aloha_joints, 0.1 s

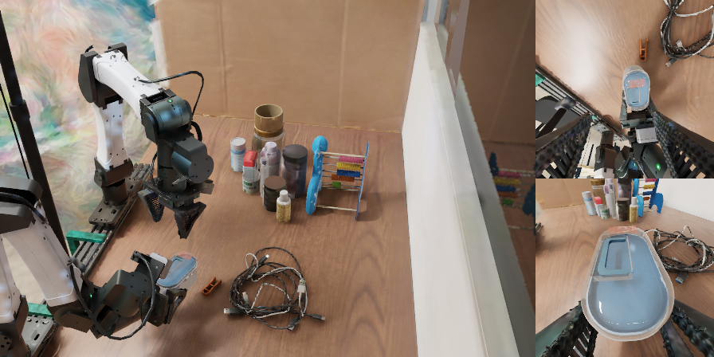R joints 17 94 16 41 -46 -29, 249 -50 67, 32 84 -43, 93 -36 0, 56. L joints -38 101 93 -78 11 -99, 244 16 194, -6 -18 -98, 87 -50 4, 75. Camera 579 -765 914, -13 80 -59, 99 17 0
[-0.655, 1.764, 1.625, -1.361, 0.186, -1.733, 0.82, 0.301, 1.643, 0.272, 0.717, -0.809, -0.500, 0.61]

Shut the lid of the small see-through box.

[-0.588, 1.629, 1.559, -1.405, 0.214, -1.651, 0.82, 0.394, 1.718, 0.355, 0.731, -0.730, -0.438, 0.56]
